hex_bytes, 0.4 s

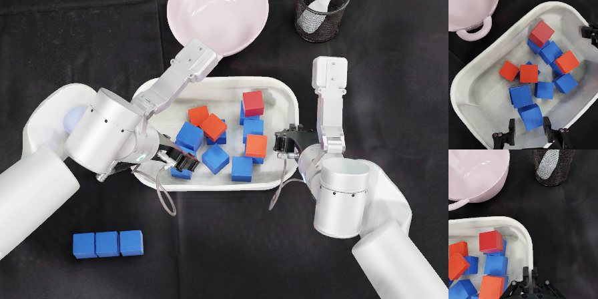R 111 1046 421, -12 76 64, 99 14 2, 4. L -73 1012 379, 27 92 27, 78 -4 -62, 41. Camera 1110, 0 94 35, 100 0 0

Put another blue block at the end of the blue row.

800800800800800800FFF8C97FA85788A7D870A71A
